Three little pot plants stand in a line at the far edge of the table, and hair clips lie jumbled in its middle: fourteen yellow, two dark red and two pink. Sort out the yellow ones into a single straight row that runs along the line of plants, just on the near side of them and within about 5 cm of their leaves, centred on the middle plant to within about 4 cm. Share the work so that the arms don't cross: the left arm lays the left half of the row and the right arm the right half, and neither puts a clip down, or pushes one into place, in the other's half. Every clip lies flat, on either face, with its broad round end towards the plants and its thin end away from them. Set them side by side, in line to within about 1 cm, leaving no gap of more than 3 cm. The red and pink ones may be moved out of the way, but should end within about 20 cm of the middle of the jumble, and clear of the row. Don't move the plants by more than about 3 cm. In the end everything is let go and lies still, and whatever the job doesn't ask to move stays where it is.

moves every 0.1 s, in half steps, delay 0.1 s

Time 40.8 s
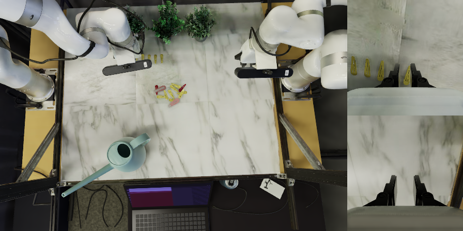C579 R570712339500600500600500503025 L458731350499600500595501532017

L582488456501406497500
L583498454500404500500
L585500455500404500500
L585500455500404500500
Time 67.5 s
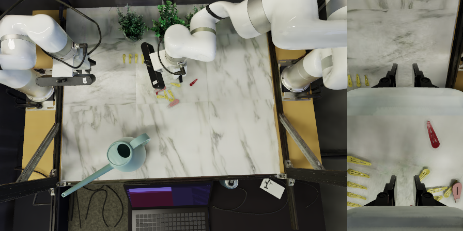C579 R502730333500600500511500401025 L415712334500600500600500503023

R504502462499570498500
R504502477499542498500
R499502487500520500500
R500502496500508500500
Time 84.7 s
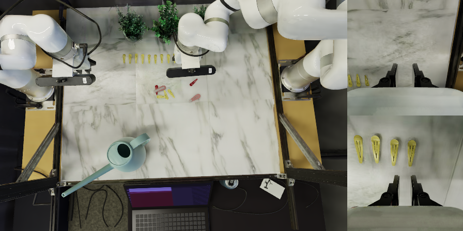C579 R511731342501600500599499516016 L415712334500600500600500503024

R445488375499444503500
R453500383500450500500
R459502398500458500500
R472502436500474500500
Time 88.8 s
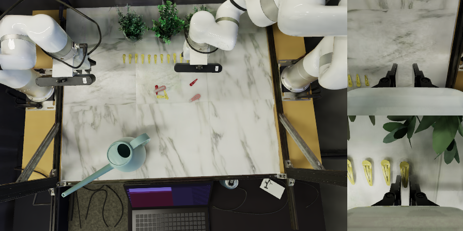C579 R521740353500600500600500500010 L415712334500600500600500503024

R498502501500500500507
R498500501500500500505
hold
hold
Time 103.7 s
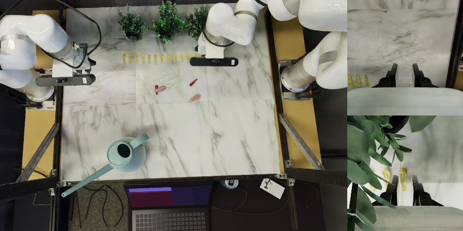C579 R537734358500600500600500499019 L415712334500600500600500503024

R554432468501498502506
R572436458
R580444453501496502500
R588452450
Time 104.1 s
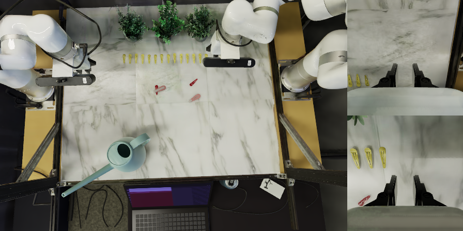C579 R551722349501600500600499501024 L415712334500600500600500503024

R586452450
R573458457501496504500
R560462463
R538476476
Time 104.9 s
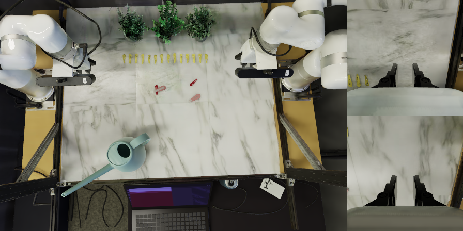C579 R570712339500600500600500503024 L415712334500600500600500503024

hold
hold
hold
hold
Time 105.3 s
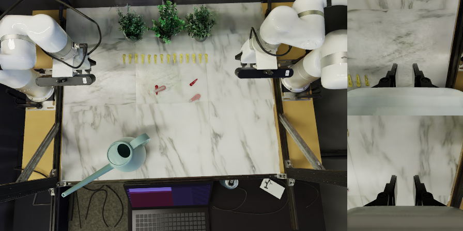C579 R570712339500600500600500503024 L415712334500600500600500503024

hold
hold
hold
hold
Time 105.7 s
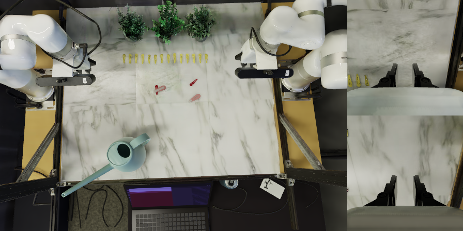C579 R570712339500600500600500503024 L415712334500600500600500503024

hold
hold
hold
hold
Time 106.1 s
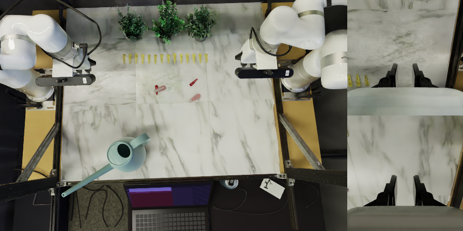C579 R570712339500600500600500503024 L415712334500600500600500503024

done
